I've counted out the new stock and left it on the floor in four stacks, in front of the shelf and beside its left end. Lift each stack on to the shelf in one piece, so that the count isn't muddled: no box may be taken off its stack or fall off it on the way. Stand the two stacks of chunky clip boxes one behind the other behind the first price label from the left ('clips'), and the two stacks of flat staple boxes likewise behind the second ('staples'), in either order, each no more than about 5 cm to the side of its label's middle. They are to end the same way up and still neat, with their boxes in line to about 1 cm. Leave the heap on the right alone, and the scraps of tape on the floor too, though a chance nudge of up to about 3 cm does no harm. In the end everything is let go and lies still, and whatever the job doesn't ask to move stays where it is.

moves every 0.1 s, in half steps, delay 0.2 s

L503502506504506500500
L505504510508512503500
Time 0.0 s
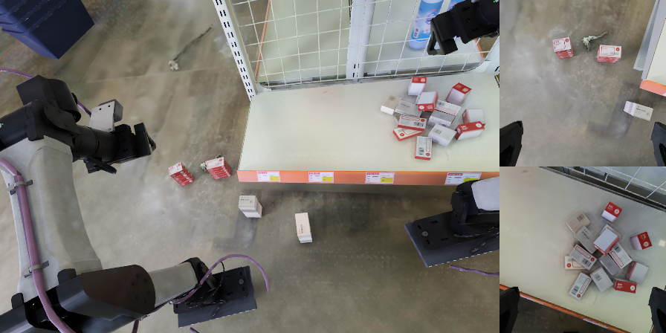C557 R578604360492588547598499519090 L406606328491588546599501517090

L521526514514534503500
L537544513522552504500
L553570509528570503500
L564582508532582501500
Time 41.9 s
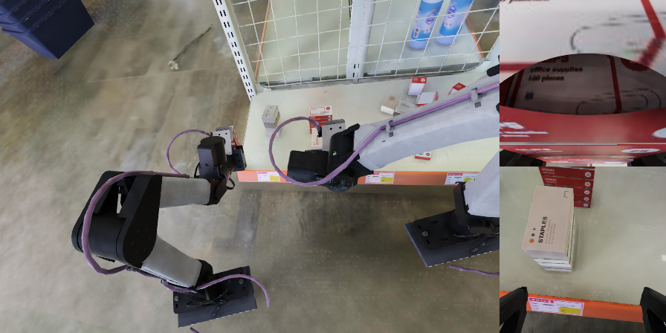C557 R516654338507570571600498493078 L448663361503556583600502495051

L607504516509506493490
L573528513507502495490
L549538512507500495490
L525532516509496495490
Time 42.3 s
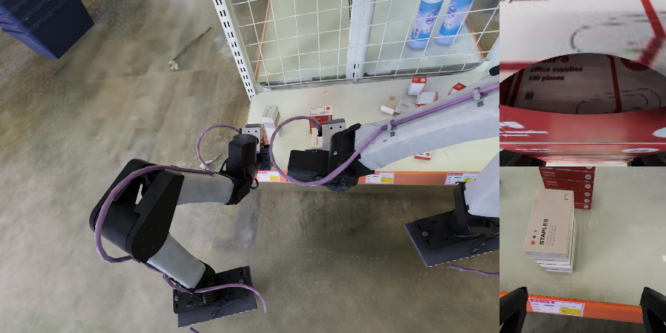C557 R516654338506570571600498493078 L469664360512556582599501484051

L512522519509494493490
L508510519511494493490
L508504519511494493490
L507506515511494493490
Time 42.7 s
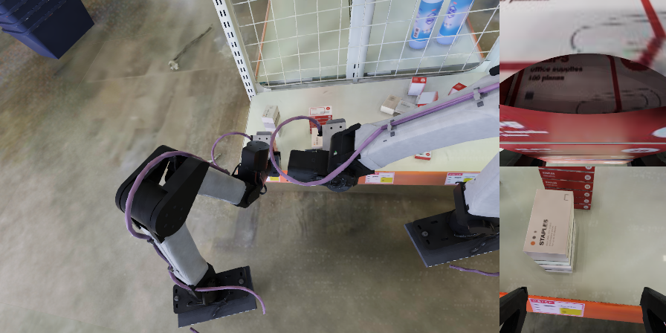C557 R516654338507570572600498493078 L472673359513558580599502483051

L505512510507494495490
L503510506504496496490
L502510504
L502508502500496498539
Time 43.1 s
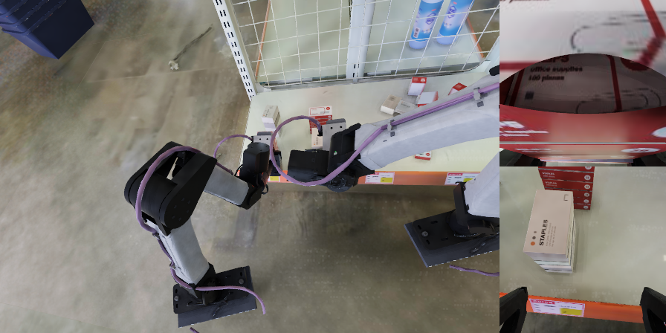C557 R516654338507570572600499492078 L473674361513555582599501484051

L502508500500496498539
L502510500500496500525
L500512498
L500514498
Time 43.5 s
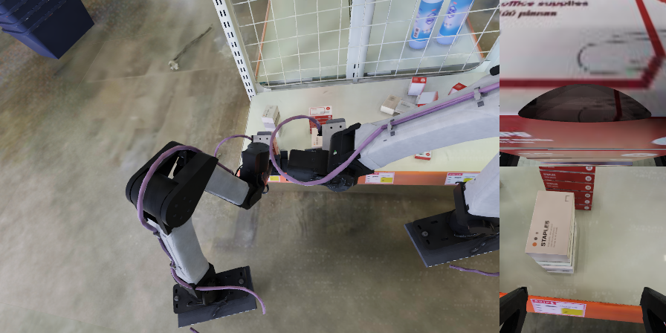C557 R516654338506569572600499492078 L473674361513554583599500484088

L500516498
L500516498
L498518496
L497520494494498501500
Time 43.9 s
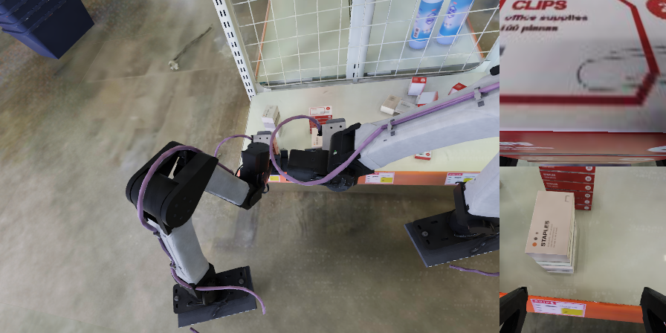C557 R516654338506569572600499492078 L473673362513553584599500485088

L492504477488498505500
L485488463483496509500
L479436442483496509500
L477394426485496509500
L477378420491496505500
L479388420492496503500
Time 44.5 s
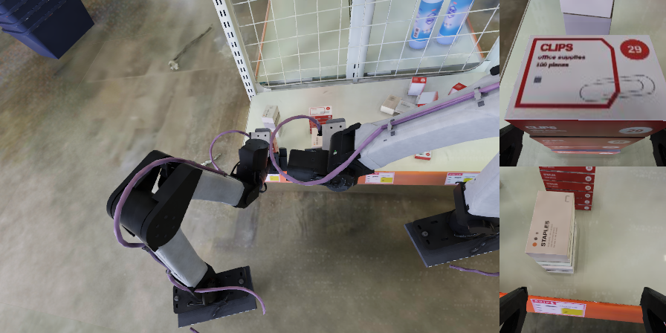C557 R516654338506569572600499492078 L473664358513554583599501484088

L482446434487496507500
L484484452485496507500
L489514471485494509500
L490520481487496507500
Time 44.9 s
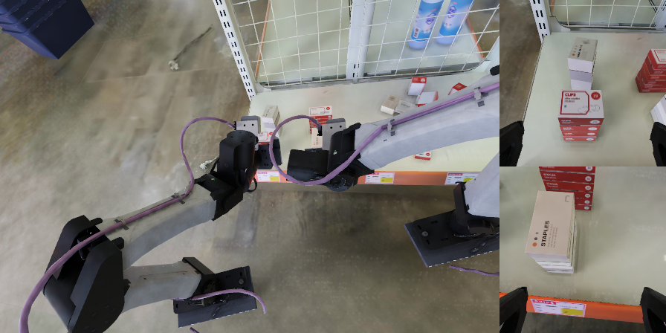C557 R516654338506569572600499492078 L472640349516549586599498483088

L493514489491496505500
L495506493496496502500
L496504496
L496502498
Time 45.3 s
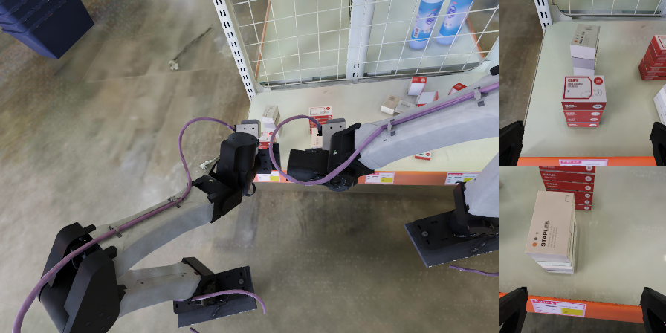C557 R516654338506569572600499492078 L471642346514553584599500484088

L496502498
L496504498
L496504498
L496504498
L496504496
L496504498
L498504498
L498502498
L498504496
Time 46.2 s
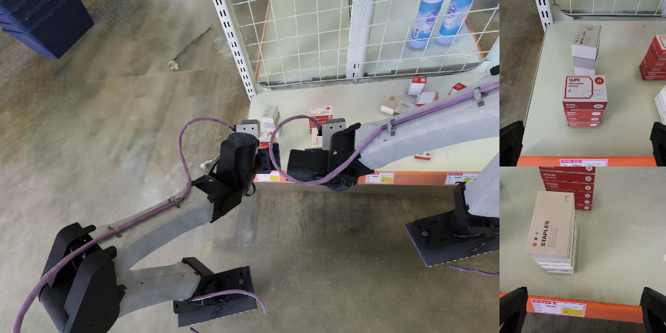C557 R516654338506569572600499492078 L471642346513553584599500485088

L498504496
L498504496
L498504496
L498504496
L498504496
L498504496
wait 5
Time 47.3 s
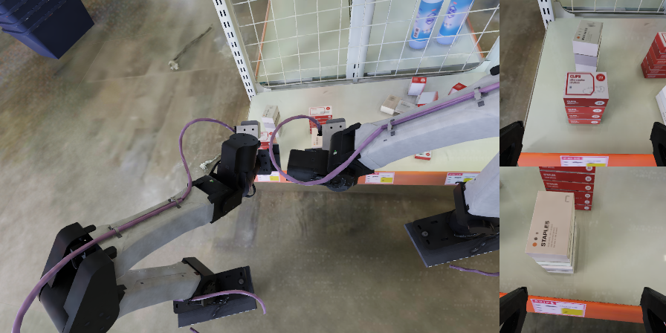C557 R516654338506569572600499492078 L470643346512554583599500485089

hold
hold
hold
hold
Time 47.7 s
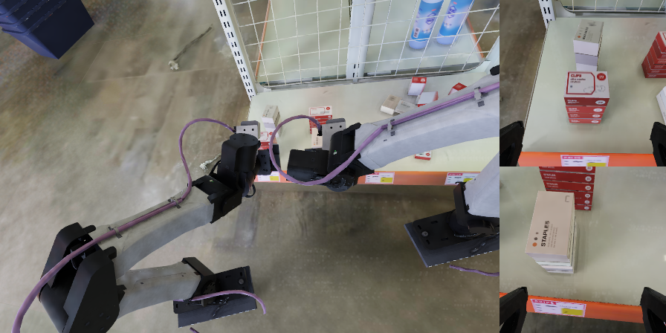C557 R516654338506569572600499492078 L470643346512554583599500486089

hold
hold
hold
hold
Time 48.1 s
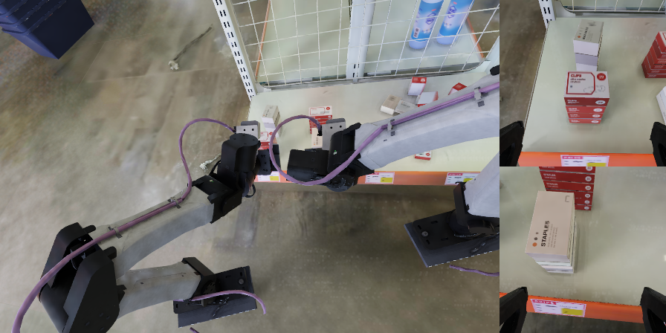C557 R516654338506569572600499492078 L470643346512554583599500486089

hold
hold
hold
hold
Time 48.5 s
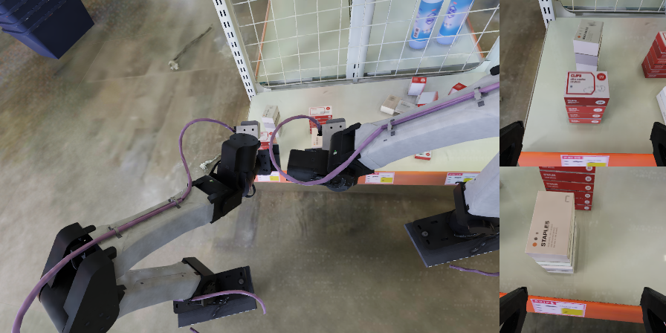C557 R516654338506569572600499492078 L470643346512554583599500486089

done
